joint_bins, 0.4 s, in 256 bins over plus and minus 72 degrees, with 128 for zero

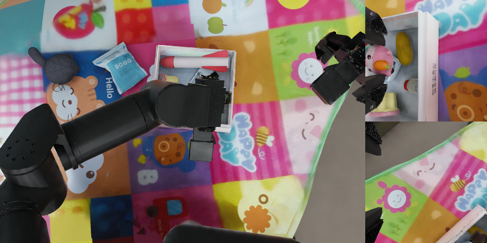R joints -64 -69 72 -109 14 5 82, 427 -318 193, 2 -1 -100, 83 56 1, 82. L joints -63 16 -88 -81 -58 -25 -68, 460 -42 65, 34 -6 -94, 18 98 0, 47. Camera 160 43 1133, 22 -2 -98, -10 -99 0

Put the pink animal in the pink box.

128 128 128 128 128 128 128 255 128 128 128 129 127 128 129 184
